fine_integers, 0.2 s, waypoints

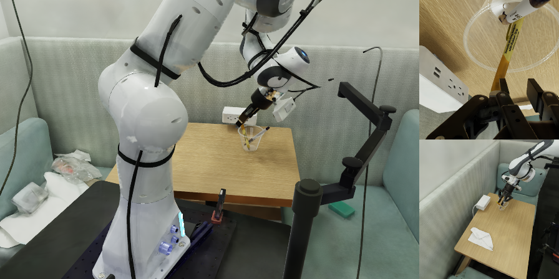R 602 -66 109, 15 55 -82, -97 25 0, 28. Camera -501 -299 679, 82 27 -50, 31 -95 0
60244,-6557,10890,-16045,20722,4929,2830

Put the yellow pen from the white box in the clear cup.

60030,-6542,11083,-16020,20772,4964,2844
